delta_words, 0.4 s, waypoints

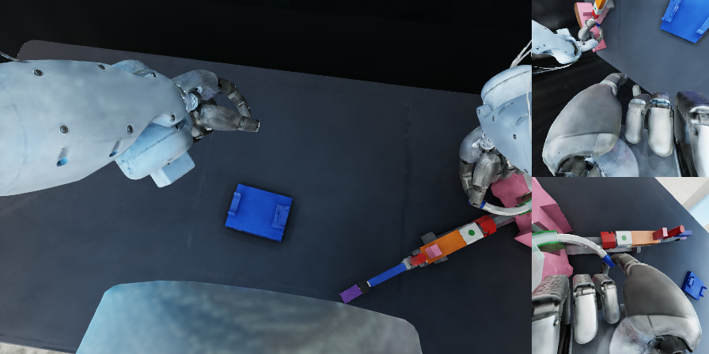R 367 710 204, 15 66 -74, -40 -64 -65, 13, tips -49 -83 194, -46 -101 194, -27 -76 98, -7 -80 92, 11 -87 83. L -24 555 283, 67 74 -10, -44 50 75, 22, tips -46 81 195, -45 111 195, -22 76 100, -3 78 94, 16 85 83. Camera 773, 0 94 33, 100 0 0

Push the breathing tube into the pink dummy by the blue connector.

R right 5 up 1 near 4 tipaway 1 ccw 3 tipleft 2 close 13 L right 0 open 2t500500500i500500500m500500500
